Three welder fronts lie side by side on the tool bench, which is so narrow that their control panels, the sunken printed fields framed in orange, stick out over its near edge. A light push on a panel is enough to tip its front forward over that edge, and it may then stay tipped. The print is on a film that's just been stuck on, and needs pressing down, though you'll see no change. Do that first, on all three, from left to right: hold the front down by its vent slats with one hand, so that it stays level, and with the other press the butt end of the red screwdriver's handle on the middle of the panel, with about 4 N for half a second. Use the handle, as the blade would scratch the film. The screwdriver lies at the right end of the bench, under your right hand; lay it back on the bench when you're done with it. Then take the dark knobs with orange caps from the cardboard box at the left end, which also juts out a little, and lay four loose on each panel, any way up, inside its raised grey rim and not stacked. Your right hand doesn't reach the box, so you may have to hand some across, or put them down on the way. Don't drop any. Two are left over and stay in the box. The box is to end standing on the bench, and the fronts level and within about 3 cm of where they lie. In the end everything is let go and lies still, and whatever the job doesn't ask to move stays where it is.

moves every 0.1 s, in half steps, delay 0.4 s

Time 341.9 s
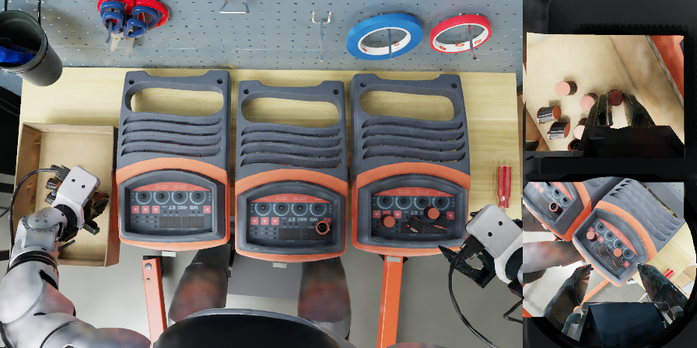C584 R575677247462585537571501571069e583596216 L422712264524590537586498449021e432636225

L497490500
L503482502
L500478507
L501468508
L503464510
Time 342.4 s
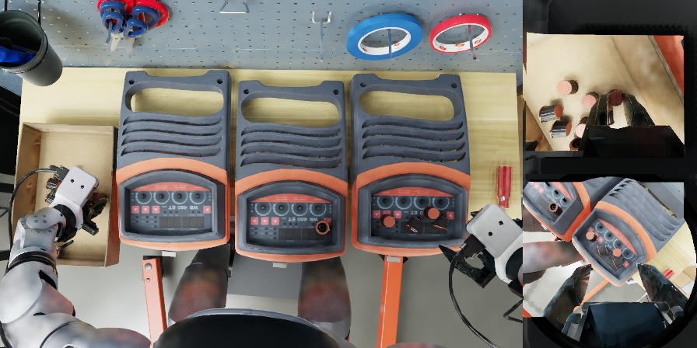C584 R576677247462585537571501570069e583596216 L422711263524590536585498448021e431635225

L502448507501502498500
L507436508502504497500
L508428506502506497500
L513428510504508495500
L517428508504508495500
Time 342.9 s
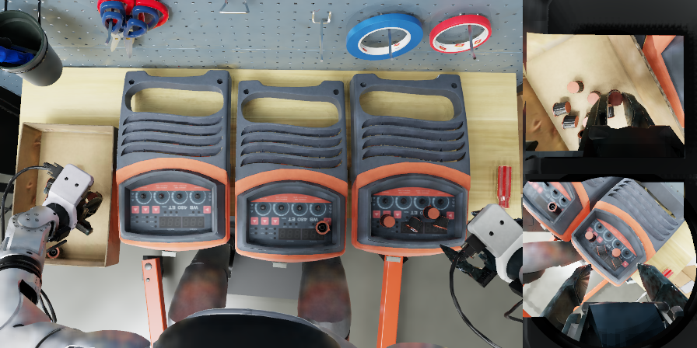C584 R576676248462585537571501570069e583596216 L421705264523591535585499447021e426628222

L520428507505508494500
L548442503505508494500
L572456501506510495500
L572472501506508495500
L572484497504508495500
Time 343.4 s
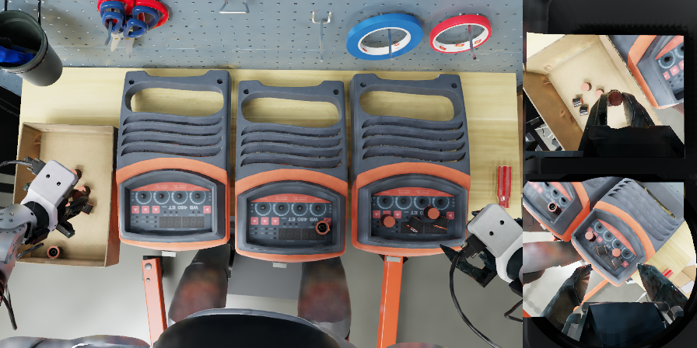C584 R576676248462585537571501570069e583596216 L421691263525591534582499442021e421616219

L576492495504506495500
L573496490502506497500
L574498485501508498500
L579500482501508498500
L576500482501508498500e500524490
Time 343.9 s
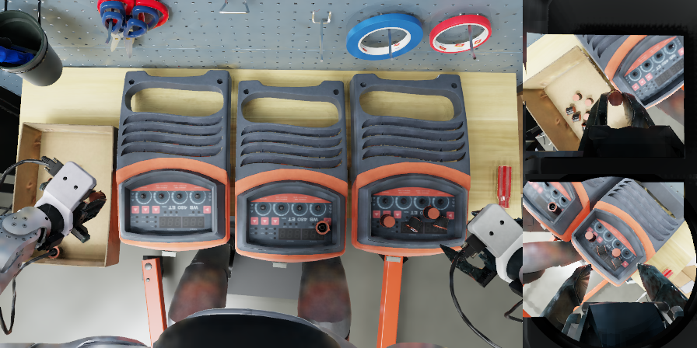C584 R576676248462585537571501570069e583596216 L433684262530589535578499437021e420607219

L577500480501508498500
L576496485502510501500
L572496487502510501500
L574500478500512500500
L578500476500512500500
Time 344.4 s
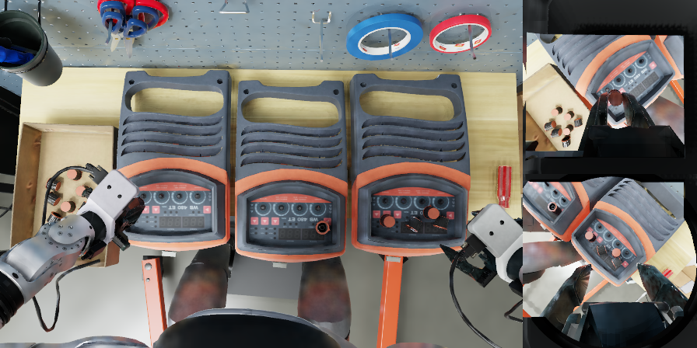C584 R576676248462585537571501570069e583596216 L449684259533588535575497434021e420609219

L574500478500510500500
L574500475500510500500
L575500474500510500500
L571498476500512500500
L572498474498512499500
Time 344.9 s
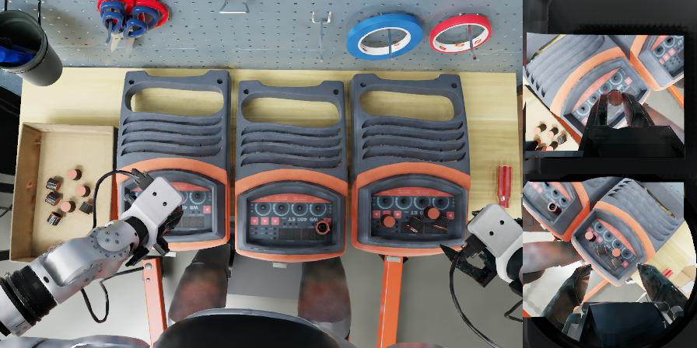C584 R576676248462585537571501570069e583596216 L466683258536586535571498430021e422619219

L576498472498512499500
L575498474498510499500
L573498472499512502500
L575498474500512500500
L566500475500512500500
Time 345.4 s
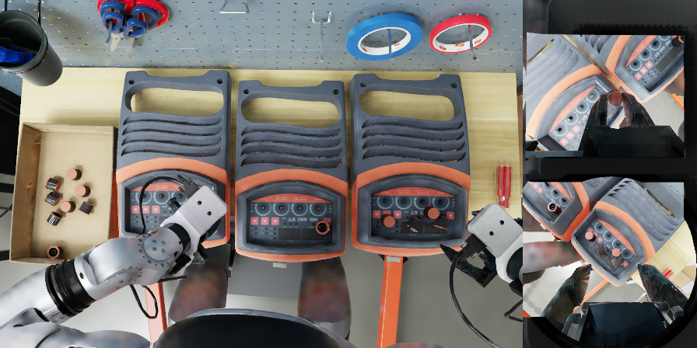C584 R576676248462585537571501570069e583596216 L482684255539586534567499426021e428631222

L562502477502510501500
L560500480502510501500
L557498480500510500500
L539498484500508500500
L534498485500508500500
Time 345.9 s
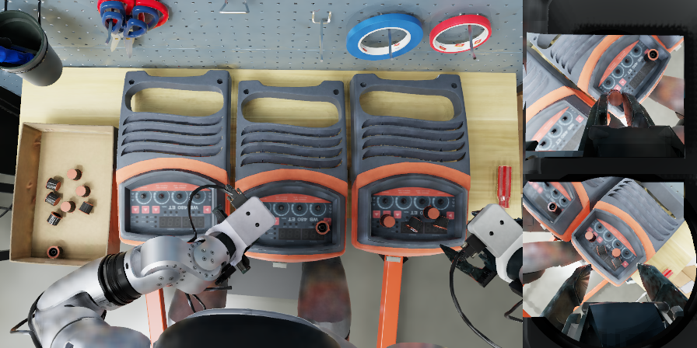C584 R576676248462585537571501570069e583596216 L498683252541585532563499422021e441643226

L532496487501506498500
L534494488500506497500
L527494490501506498500
L524494491501506498500
L523494490501506496500
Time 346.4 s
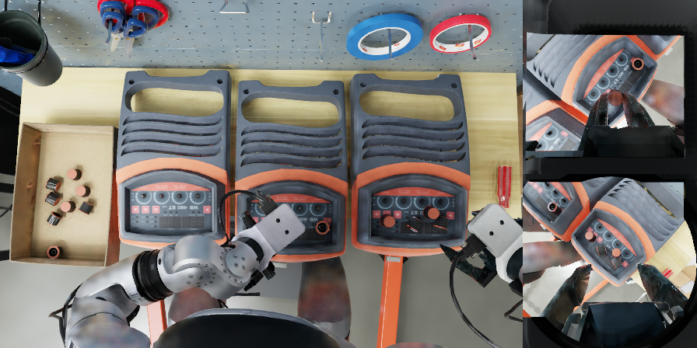C584 R576676248462585537571501570069e583596216 L508684249542585531559500419021e450648228

L524494491501506496500
L526492492502506497500
L523492492502506497500
L514492495
L508492496
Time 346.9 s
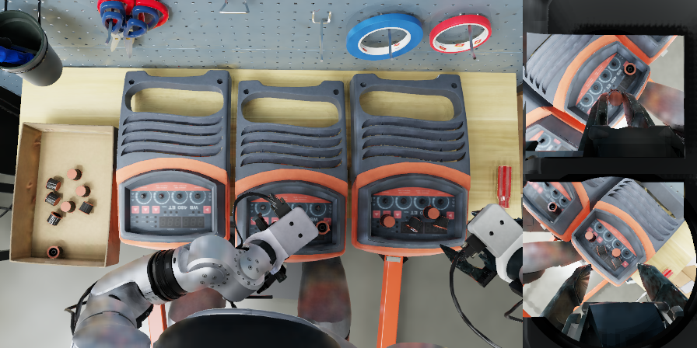C584 R576676248462585537571501570069e583596216 L512685248542586529558500418021e454649228

L508492496
L508490496
L510490497
L510490497
L510490497
L510490497
L510490497
L510490497
L510490497
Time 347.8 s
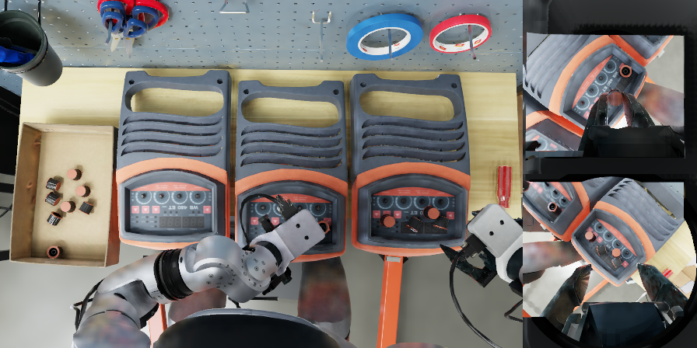C584 R576676248462585537571501570069e583596216 L513685248543586529557500418021e456649228

L510490497
L508492496
L507494498
L504496498
L504498498
L504498498
L504498498
L504498498
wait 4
L516516509
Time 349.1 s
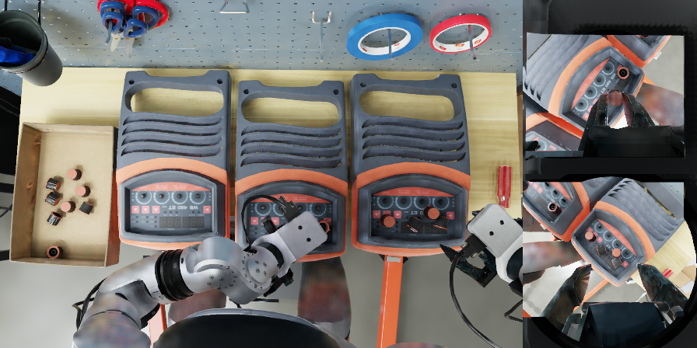C584 R576676248462585537571501570069e583596216 L514684247544585529556499417021e456649229

L531536518
L525546516
L510544510
L500534503
L498526503
L496520502
L496518502
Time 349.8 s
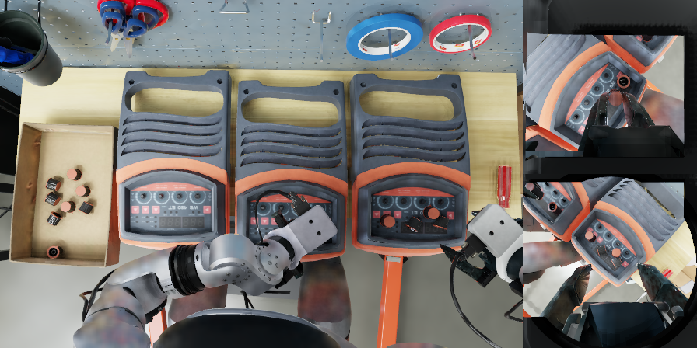C584 R576676248462585537571501570069e583596216 L519689249545584529555499417021e459649231

L496512502
L493508502
L496504502499498502514
L496504502499498502512
L496504502499498502506
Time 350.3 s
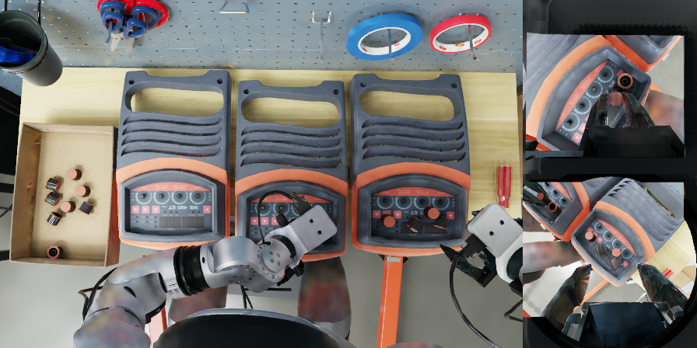C584 R576676248462585537571501570069e583596216 L519693249545584529555499417021e459649231

L496504502
L496504502
L496502502
L494494501
L493486500
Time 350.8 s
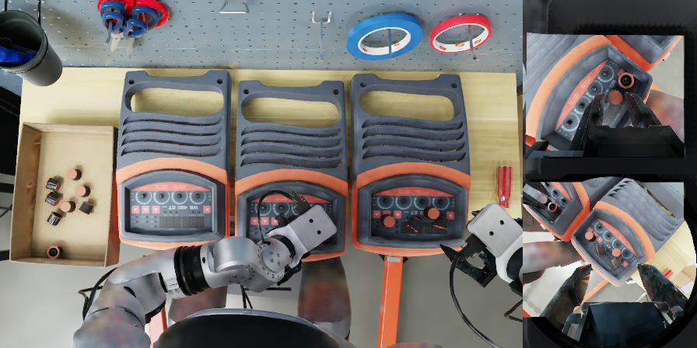C584 R576676248462585537571501570069e583596216 L519693249545585529556499417032e459649231

L491472498
L489466494
L464468498497496500500
L438470503497494500500
L434474505498494499500
L435480506498488499500
L430490507498482499500
